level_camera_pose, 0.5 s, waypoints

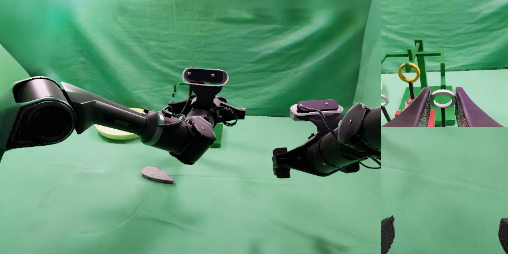R 219 382 559, -8 72 69, 99 0 12, 99. L 44 324 737, 15 14 98, 99 3 -15, 24. Camera 511, 0 47 88, 100 0 0
R555596390492572569599500512099 L511581434515514598599503485024

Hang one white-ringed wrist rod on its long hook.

R555595390491572569599500512100 L511579435514513598599503486019
